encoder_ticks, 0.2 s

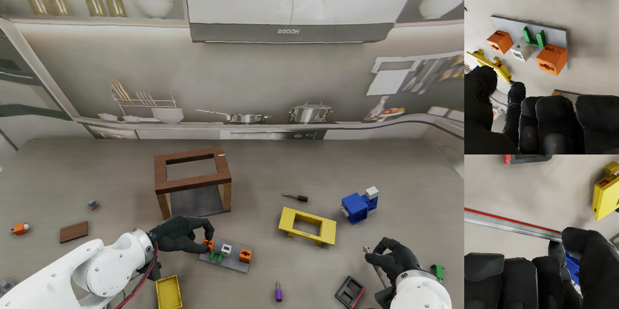R joints -109 -91 111 -109 -57 18 23, 405 -347 74, 63 57 -53, -42 82 39, 6, tips -11 -140 172, -13 -159 172, -15 -132 119, 0 -126 108, 13 -127 98. L joints 81 -49 -49 -95 20 0 -8, 415 54 89, -18 -93 -32, 93 -6 -36, 22, tips -9 140 187, -9 171 182, -9 142 118, 2 139 106, 16 129 87. Camera 96 -6 694, 72 1 -69, 3 -100 1
807,1017,3310,805,1404,2254,2315,6,-11,-140,172,-13,-159,172,-15,-132,119,0,-126,108,13,-127,98,2973,1495,1493,971,2276,2044,1955,22,-9,140,187,-9,171,182,-9,142,118,2,139,106,16,129,87

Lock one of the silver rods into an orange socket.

751,986,3332,776,1496,2169,2305,0,-12,-140,172,-14,-159,172,-15,-132,119,0,-126,108,13,-127,98,3015,1497,1478,917,2231,2111,1947,22,-9,140,187,-9,171,182,-9,142,118,2,139,106,16,129,87
